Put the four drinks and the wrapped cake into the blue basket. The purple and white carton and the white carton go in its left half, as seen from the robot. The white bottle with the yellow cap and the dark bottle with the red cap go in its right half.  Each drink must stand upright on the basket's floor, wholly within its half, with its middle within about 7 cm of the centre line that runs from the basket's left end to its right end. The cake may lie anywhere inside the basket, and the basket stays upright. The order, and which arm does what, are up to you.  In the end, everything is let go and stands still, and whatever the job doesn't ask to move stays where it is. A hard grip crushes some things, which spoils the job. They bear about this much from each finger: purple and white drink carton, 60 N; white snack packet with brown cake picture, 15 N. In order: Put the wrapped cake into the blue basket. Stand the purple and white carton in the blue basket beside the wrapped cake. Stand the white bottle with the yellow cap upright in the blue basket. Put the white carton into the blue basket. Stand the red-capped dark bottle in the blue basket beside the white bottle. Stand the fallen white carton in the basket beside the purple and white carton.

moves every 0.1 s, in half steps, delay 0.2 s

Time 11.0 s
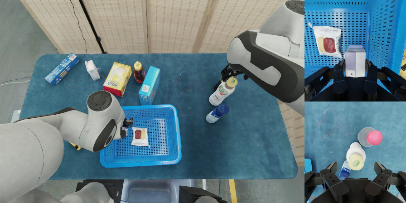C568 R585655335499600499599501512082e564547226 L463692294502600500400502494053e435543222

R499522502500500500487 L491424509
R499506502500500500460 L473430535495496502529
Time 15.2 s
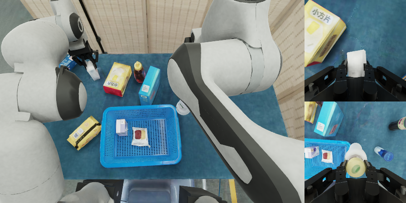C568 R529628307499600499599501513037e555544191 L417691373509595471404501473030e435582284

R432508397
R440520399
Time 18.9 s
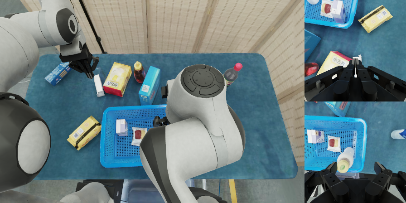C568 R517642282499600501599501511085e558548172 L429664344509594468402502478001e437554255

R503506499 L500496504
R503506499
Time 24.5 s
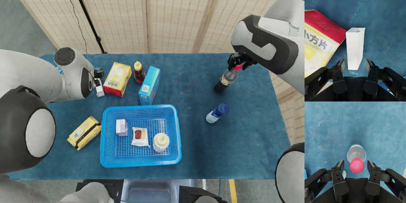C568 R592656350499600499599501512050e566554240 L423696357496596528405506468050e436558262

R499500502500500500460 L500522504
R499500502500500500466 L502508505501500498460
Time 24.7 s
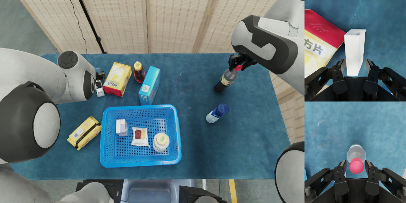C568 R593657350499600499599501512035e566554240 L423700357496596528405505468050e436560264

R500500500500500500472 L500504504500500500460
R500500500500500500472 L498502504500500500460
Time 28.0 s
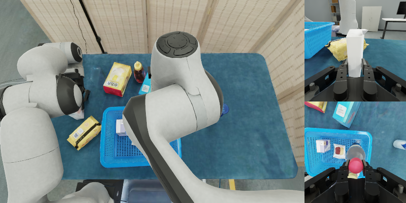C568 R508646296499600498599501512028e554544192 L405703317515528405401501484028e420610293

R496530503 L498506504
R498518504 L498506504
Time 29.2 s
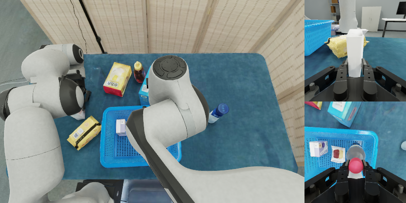C568 R507655296499600499599501512028e553543197 L405704318515527405401501485028e420613294

R501486498500500500522 L498496504506500501540
R502478496500500500516 L500482500509502500540
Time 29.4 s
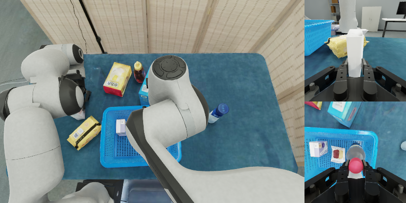C568 R507655296500600500599500512035e553543196 L404704318515528405401500484036e419613294

R509450496497500501507 L501462498525504504540
R512428495 L499450493537506506532
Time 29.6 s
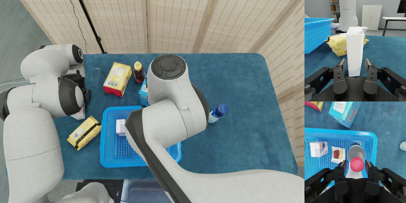C568 R507652297500600501599500512050e553543195 L405704318515531406401501485053e420609293

R532422494497500501535 L501436485555506506524
R548434494498500499535 L499434479564508506515
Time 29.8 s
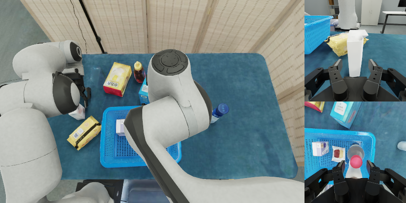C568 R508645297500600500599500512050e554544191 L404699319512544411401500487070e421596289

R548470494498500499532 L499440475573508507507
R535488498500498500523 L502444470573508507500
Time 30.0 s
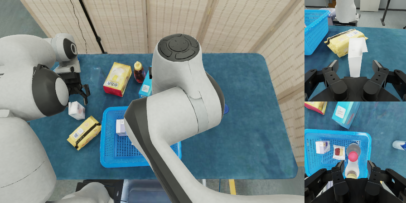C568 R512637296500600500599500511062e556544187 L404692319509563423401501489085e423576278

R513506498499498502514 L504460471565506505500
R506508497499500502505 L500472473555506504500
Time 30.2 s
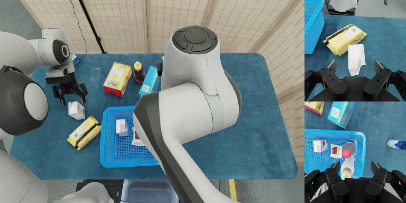C568 R516634296500600500599500512080e556545185 L405686318505582443400501492085e425560262

R501506498 L498488483535504502500
R499506497 L499494488521502502500
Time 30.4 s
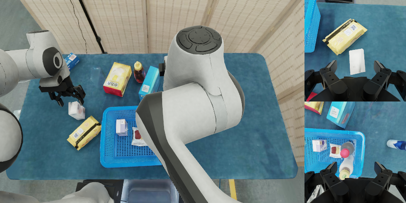C568 R517635296499600500599501512085e557545185 L405682315503592461400501495085e427551248

R501506498 L500498496506500501500
R501506498
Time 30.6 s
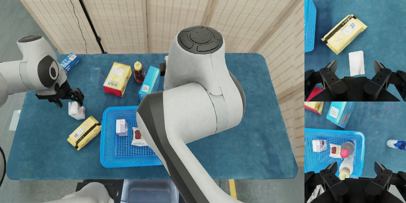C568 R517635296499600500599501512085e557545185 L405681314502595468400501495085e428548242

R501506498
R499506497
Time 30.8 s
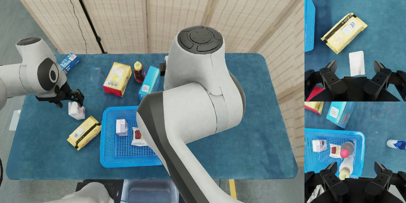C568 R517635296499600500599501512085e557545185 L405682314502595469400501495085e428548241

R499506497
R501504498
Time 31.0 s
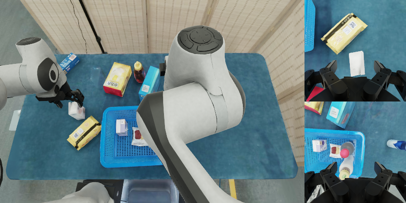C568 R517635296499600500599501512085e557545185 L405681314502595469400501495085e428548241

hold
hold
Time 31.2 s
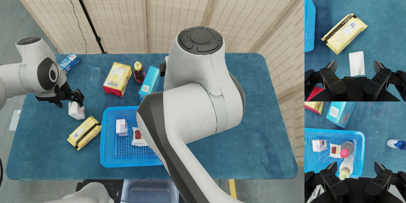C568 R517635296499600500599501512085e557545185 L405681314502595469400501495085e428548241

hold
hold
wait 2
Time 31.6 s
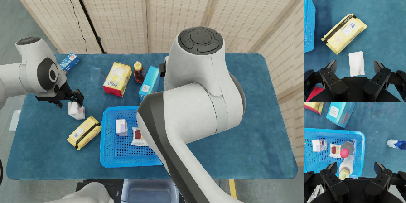C568 R517635296499600500599501512085e557545185 L405681314502595469400501495085e428548241

hold
L499512502
L499524502501498498500
L499542502503496499468
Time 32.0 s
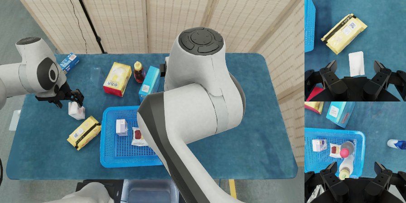C568 R517635296499600500599501512085e557545185 L405682314502595469400501495085e428548242

L501550503503496499468
L502540501502500501471
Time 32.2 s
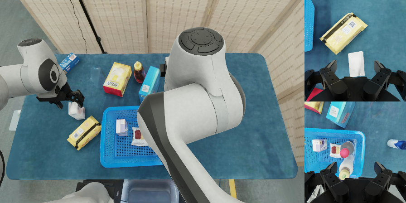C568 R517635296499600500599501512085e557545185 L405685314503595469400501494082e427549244

L504526502500500500481
L504508502500500500460
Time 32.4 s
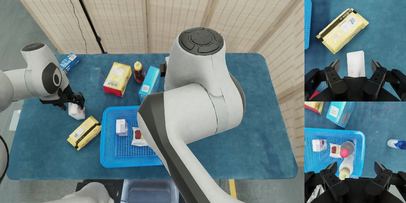C568 R517635296499600500599501512085e557545185 L405690314503595469400501493064e427550247

L501502503501500498460
L501500503501500498460
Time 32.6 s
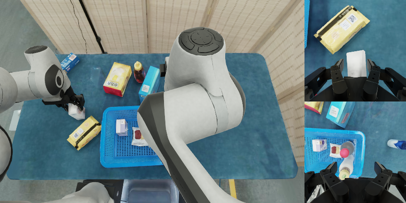C568 R517635296499600500599501512085e557545185 L405691314503595469400501493053e427551248

L502500501501500498460
L502500501500500500464
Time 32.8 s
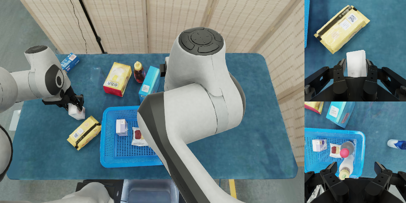C568 R517635296499600500599501512085e557545185 L405691314503595469400501494036e427551248

L502502501500500500470
L502502501500500500470
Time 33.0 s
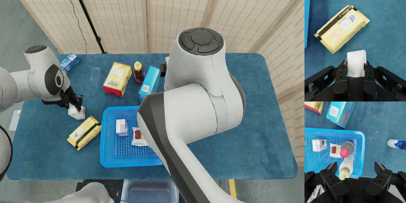C568 R517635296499600500599501512085e557545185 L405691314503595469400501494030e427551248

L503488499500500500470
L503474499
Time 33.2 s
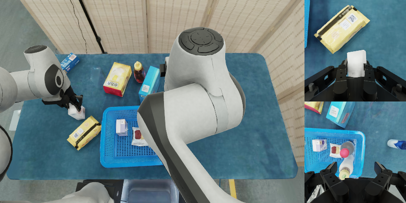C568 R517635296499600500599501512085e557545185 L405691314503595469400501493030e427550247

L506434497
L510406494
L527390478
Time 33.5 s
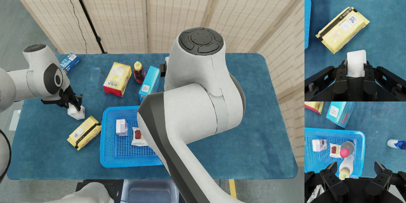C568 R517635296499600500599501512085e557545185 L405686314503595469400501493030e428549244

L544396467
L578424441
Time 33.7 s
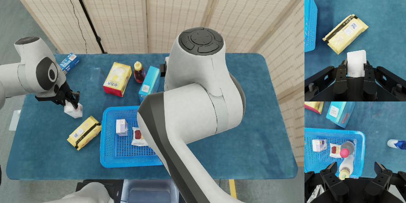C568 R517635296499600500599501512085e557545185 L407674313503595469400501493030e429546235

L597446426
L611466416
